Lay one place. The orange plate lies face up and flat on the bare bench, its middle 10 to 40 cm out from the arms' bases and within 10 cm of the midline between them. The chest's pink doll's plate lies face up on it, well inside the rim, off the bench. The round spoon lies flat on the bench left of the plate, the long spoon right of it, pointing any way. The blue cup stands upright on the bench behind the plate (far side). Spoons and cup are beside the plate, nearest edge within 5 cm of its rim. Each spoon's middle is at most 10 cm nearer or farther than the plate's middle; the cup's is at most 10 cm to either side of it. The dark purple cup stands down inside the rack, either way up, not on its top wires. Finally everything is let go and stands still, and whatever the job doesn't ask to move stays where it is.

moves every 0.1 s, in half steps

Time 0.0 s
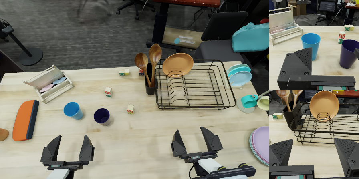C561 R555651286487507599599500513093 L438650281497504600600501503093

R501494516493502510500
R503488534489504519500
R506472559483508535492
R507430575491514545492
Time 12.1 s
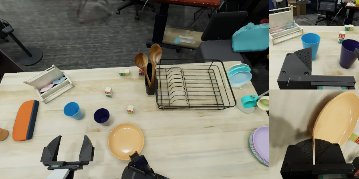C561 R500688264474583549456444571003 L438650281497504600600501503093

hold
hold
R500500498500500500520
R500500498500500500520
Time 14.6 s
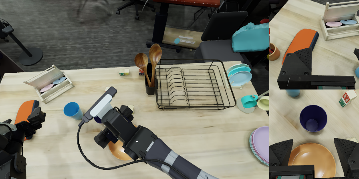C561 R471659297451576543562495578093 L386643301460546579589500545093

R478484520497506518500 L490494501
R485484515499504512500 L490492501
R489486513501502510500 L492490503
R491488513501502508500 L492492503
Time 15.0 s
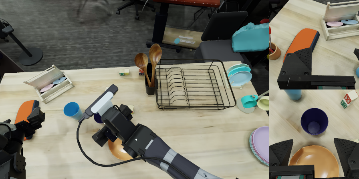C561 R469658297449575542563499577093 L385643301459546579589501545093

R491488513504502506500 L494494502
R491490511504502506500 L496500500
R493492510
R496496506
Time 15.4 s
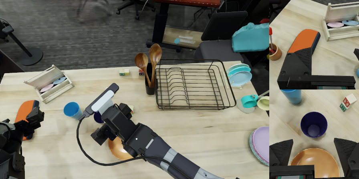C561 R468657298447573544564500577093 L385642301459546579589501546093

hold
hold
hold
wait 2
R489514511
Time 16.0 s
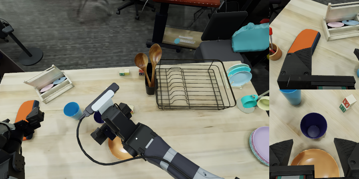C561 R468657299447573544564500577093 L385643301459546578589501546093

R478528524
R467544536
R463550537
R463544533
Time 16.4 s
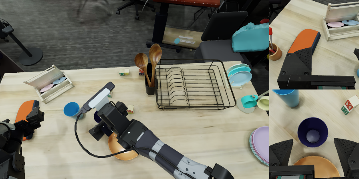C561 R464665304449574543565500576093 L385643301459546578589501546093

R462536531
R468524528
R472518524
R485508513
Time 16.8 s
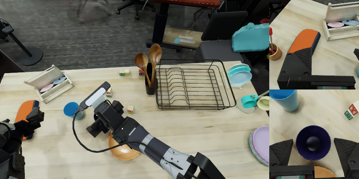C561 R459670308448574543564500576093 L385643301459546578589501546093

R491500507
R498496502502500500495
R498498502500500500495
R500500502500498500491
